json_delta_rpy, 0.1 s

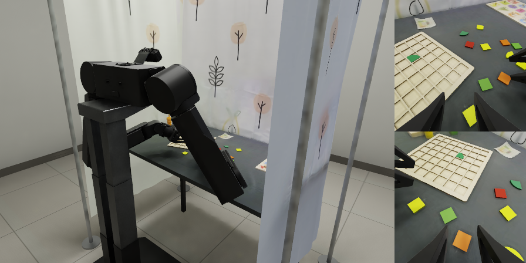R 396 -13 55, 60 56 -57, 71 -70 7, 37. L 396 110 70, 72 -46 -51, -51 -86 4, 38. Camera -559 -776 589, 72 60 -34, 64 -77 0

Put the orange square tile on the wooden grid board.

{"right": {"position": {"x": -0.6, "y": -7.7, "z": 0.3}, "rotation": {"roll": -0.2, "pitch": 0.0, "yaw": -1.6}, "grip": 0.38}, "left": {"position": {"x": 3.2, "y": -8.8, "z": -1.6}, "rotation": {"roll": 0.5, "pitch": 0.2, "yaw": -1.8}}}
